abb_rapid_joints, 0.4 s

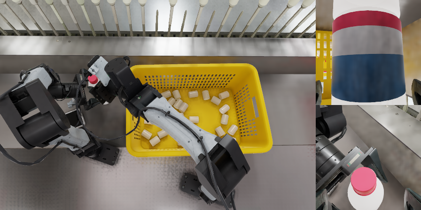R joints 62 105 81 -9 -12 -6, 216 257 220, 20 83 -52, 97 -25 -3, 80. L joints 50 89 45 -65 56 -66, 221 281 111, 52 -67 -52, 79 61 1, 98. Camera -1 -7 830, 31 7 -95, 32 -95 3
T_ROB_R: MoveAbsJ [62.3,104.5,81.2,-8.8,-12.1,-5.7], vmax, fine, tool0;
T_ROB_R: g_MoveTo 79.7;
T_ROB_L: MoveAbsJ [50.0,89.4,44.8,-64.9,56.4,-66.4], vmax, fine, tool0;
T_ROB_L: g_MoveTo 97.6;

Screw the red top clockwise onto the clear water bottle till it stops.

T_ROB_R: MoveAbsJ [58.9,95.0,80.2,-14.4,-16.0,-8.5], vmax, fine, tool0;
T_ROB_R: g_MoveTo 92.5;
T_ROB_L: MoveAbsJ [50.0,88.9,45.0,-65.3,55.9,-67.4], vmax, fine, tool0;
T_ROB_L: g_MoveTo 98.2;
